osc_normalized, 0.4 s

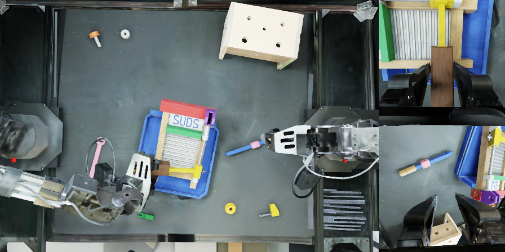R 5 -224 158, 1 38 -92, -8 92 38, 32. L -86 76 107, 29 -27 -92, -92 17 -34, 36. Camera -4 -1 859, 5 -2 -100, 1 -100 2

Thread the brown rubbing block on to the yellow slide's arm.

[0.000, 0.000, 0.000, 0.000, 0.000, 0.000, -0.04, -0.004, -0.064, -0.022, 0.000, 0.000, 0.000, 1.00]
